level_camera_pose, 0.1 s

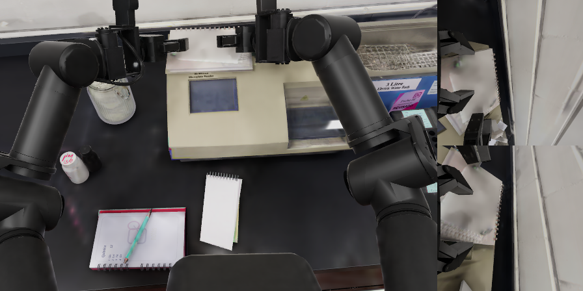R 25 637 714, -40 64 66, 92 26 30, 83. L -125 631 705, 51 51 70, 86 -31 -40, 65. Camera 859, -2 84 55, 100 3 0
R506659428460564566592526530083 L469658426551551570586469460065

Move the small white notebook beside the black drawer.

R508653426463564567593523529081 L468651423550551570586469460064
